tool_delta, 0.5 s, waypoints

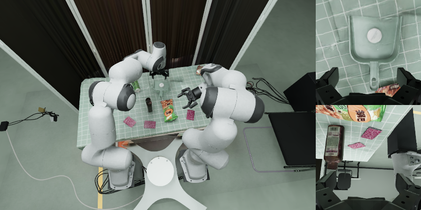R 140 985 530, -84 46 -28, 31 -1 -95, 85. L -8 1019 763, -1 100 -1, 100 1 -7, 85. Camera 1188, -2 89 46, 100 2 0

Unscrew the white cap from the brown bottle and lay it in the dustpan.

R500500500 L497499497499500500501
